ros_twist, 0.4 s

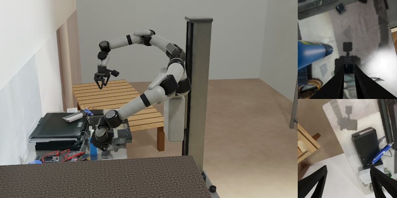R 428 -294 177, 0 0 -100, 42 91 0, 67. L 441 315 51, -12 -42 -90, -96 28 0, 16. Base. Camera 457 1825 855, -14 -93 -34, -99 15 0

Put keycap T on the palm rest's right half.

right_twist: {linear: {x: 0.000, y: 0.000, z: 0.000}, angular: {x: 0.00, y: 0.00, z: 0.00}}
right_gripper: {position: 0.068}
left_twist: {linear: {x: 0.005, y: 0.001, z: 0.021}, angular: {x: 0.01, y: -0.02, z: 0.00}}
left_gripper: {position: 0.012}
cmd_vel: {linear: {x: 0.000, y: 0.000}, angular: {z: 0.000}}
